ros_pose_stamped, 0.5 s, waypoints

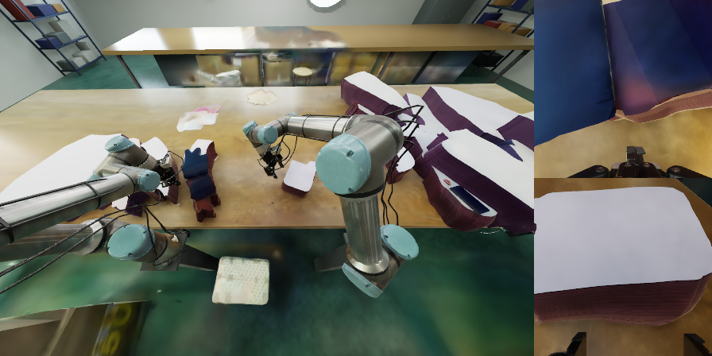R 405 -84 78, -26 -49 -83, -89 46 0, 85. L 320 475 99, 6 -22 -97, -98 -22 -1, 1. Camera -118 -18 777, 57 1 -82, 0 -100 -1
right_pose: {position: {x: 0.4050, y: -0.0836, z: 0.0780}, orientation: {x: 0.497, y: -0.817, z: 0.150, w: 0.250}}
right_gripper: {position: 0.0846}
left_pose: {position: {x: 0.3201, y: 0.4748, z: 0.0988}, orientation: {x: 0.775, y: -0.622, z: 0.092, w: 0.069}}
left_gripper: {position: 0.0006}

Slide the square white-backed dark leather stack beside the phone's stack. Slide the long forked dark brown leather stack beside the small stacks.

right_pose: {position: {x: 0.4022, y: -0.0886, z: 0.0353}, orientation: {x: 0.497, y: -0.817, z: 0.152, w: 0.251}}
right_gripper: {position: 0.0845}
left_pose: {position: {x: 0.3219, y: 0.4661, z: 0.0579}, orientation: {x: 0.775, y: -0.621, z: 0.091, w: 0.069}}
left_gripper: {position: 0.0000}
